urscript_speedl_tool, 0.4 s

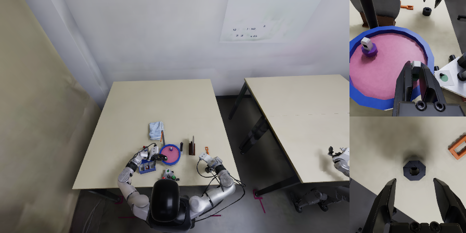R 232 1026 319, -10 99 6, 70 2 72, 50. L -83 962 380, 91 42 3, 3 0 -100, 11. Camera 1072, -1 79 62, 100 2 0

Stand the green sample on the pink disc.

speedl(in_tool([0.000, 0.000, 0.000, 0.00, 0.00, 0.00]), a=5) # right
rq_move(96) # right
speedl(in_tool([0.033, -0.009, 0.036, 1.08, 0.02, -0.44]), a=5) # left
rq_move(255) # left
